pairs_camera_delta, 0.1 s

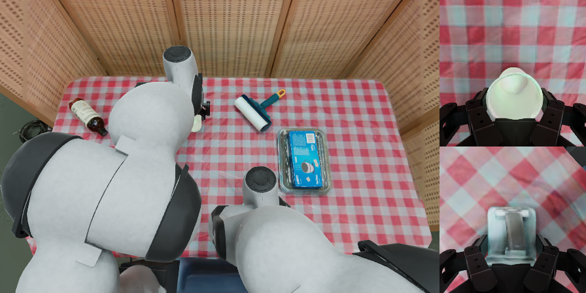R 129 226 835, 11 47 88, -69 67 -27, 64. L -100 -108 909, 2 38 93, 100 0 -2, 65. Camera 878, -1 -37 -93

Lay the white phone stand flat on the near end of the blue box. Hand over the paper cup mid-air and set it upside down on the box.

R: grip=+14 | L: grip=+1
